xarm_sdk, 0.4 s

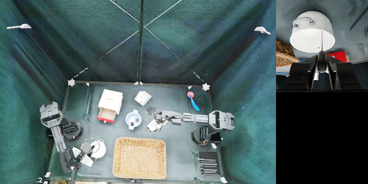R 15 -121 141, -10 13 -99, -60 78 17, 28. L -140 296 119, 57 -30 -76, 52 85 5, 17. Camera -281 14 1317, 43 -1 -90, 4 -100 2
right.set_servo_cartesian([14.6, -121.2, 141.2, 170.4, -0.2, -142.7])
right.set_gripper_position(426)
left.set_servo_cartesian([-140.2, 296.2, 118.6, 176.2, 40.0, 146.4])
left.set_gripper_position(263)

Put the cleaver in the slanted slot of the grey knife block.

right.set_servo_cartesian([14.7, -121.2, 141.5, 170.5, -0.2, -142.7])
right.set_gripper_position(424)
left.set_servo_cartesian([-123.1, 280.8, 181.1, 177.3, 38.3, 146.5])
left.set_gripper_position(0)
